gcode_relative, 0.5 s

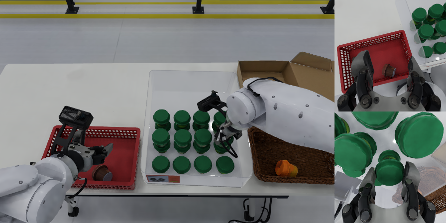R 533 -153 87, 14 9 -99, 56 -83 0, 60. L 453 220 201, 76 -20 -61, -28 -96 -3, 76. Camera 153 18 773, 57 2 -82, 1 -100 -2

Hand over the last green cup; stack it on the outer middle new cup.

T1 G91 G1 X0.0 Y-0.1 Z1.3 A0.0 B0.0 C0.0 S75.0
T2 G91 G1 X-0.4 Y16.7 Z-2.7 A0.1 B1.9 C2.7 S76.7
